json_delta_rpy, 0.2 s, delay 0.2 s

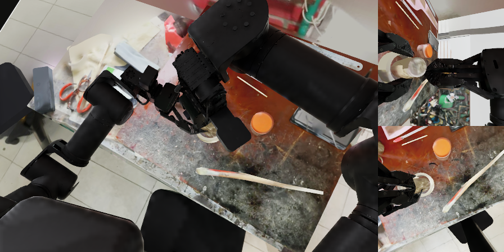R 368 -52 99, 0 4 -100, -75 66 3, 0. L 383 -60 47, -22 -95 -22, -97 23 -1, 49. Camera 192 -149 704, 24 21 -95, 27 -95 -14

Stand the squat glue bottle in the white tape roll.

{"right": {"position": {"x": -2.9, "y": -0.9, "z": 0.1}, "grip": 0.42}, "left": {"position": {"x": 2.1, "y": 0.7, "z": 2.1}, "rotation": {"roll": 0.1, "pitch": 0.1, "yaw": -0.1}, "grip": 0.06}}
